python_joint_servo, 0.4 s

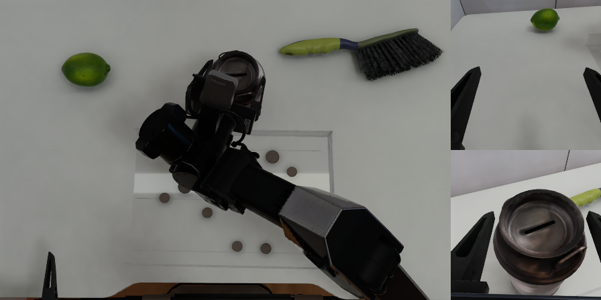R joints 56 133 -106 16 -70 42, 409 -4 156, 91 -32 -25, -33 -94 -1, 85. L joints 2 0 -1 1 -2 3, 124 327 124, 100 0 -5, -1 -100 -7, 97. Camera 103 1 876, 25 1 -97, 0 -100 -1
right.servo_j([0.984, 2.317, -1.856, 0.273, -1.218, 0.727])
right.gripper.move(0.085)
left.servo_j([0.035, 0.000, -0.016, 0.009, -0.035, 0.056])
left.gripper.move(0.097)

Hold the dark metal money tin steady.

right.servo_j([0.979, 2.315, -1.833, 0.231, -1.213, 0.698])
right.gripper.move(0.060)
